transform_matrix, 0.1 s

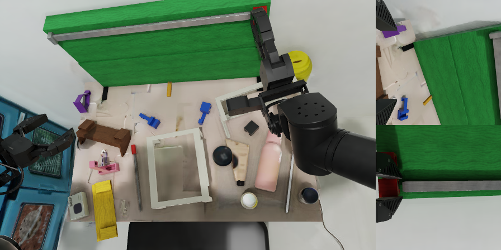R 586 -246 310, 97 23 9, -9 -1 100, 32. L 398 324 182, 75 -35 -55, -42 -91 0, 108. Camera 150 -205 829, 32 21 -93, 3 -98 -21
right matrix: -0.228 -0.089 0.970 0.586 0.974 -0.008 0.228 -0.246 -0.012 0.996 0.089 0.310; gripper: 0.032
left matrix: 0.503 -0.423 0.754 0.398 -0.235 -0.906 -0.352 0.324 0.832 0.000 -0.555 0.182; gripper: 0.108

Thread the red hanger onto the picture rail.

right matrix: -0.244 -0.027 0.969 0.581 0.970 0.001 0.245 -0.249 -0.008 1.000 0.026 0.309; gripper: 0.000
left matrix: 0.503 -0.423 0.754 0.397 -0.235 -0.906 -0.352 0.324 0.832 0.000 -0.555 0.182
